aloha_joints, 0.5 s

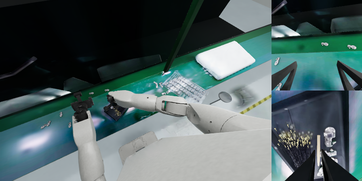R joints -31 -12 64 67 46 -34 71, 504 55 23, 0 1 -100, 97 24 0, 14. L joints -6 8 -1 -99 0 40 -1, 600 273 170, 80 7 -60, -1 -99 -14, 89. Torso joints -157. Base. Head -25 62. Camera 183 33 875, 41 -21 -89, -43 -90 2
[-0.097, 0.134, -0.015, -1.721, 0.004, 0.705, -0.018, 0.99, -0.541, -0.207, 1.118, 1.177, 0.798, -0.600, 1.242, 0.15, -0.157, 0.000, 0.000, 0.000, -0.437, 1.076]

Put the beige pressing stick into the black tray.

[-0.097, 0.134, -0.015, -1.721, 0.004, 0.705, -0.018, 0.99, -0.547, -0.226, 1.118, 1.237, 0.800, -0.626, 1.289, 0.15, -0.157, 0.000, 0.000, 0.000, -0.437, 1.073]
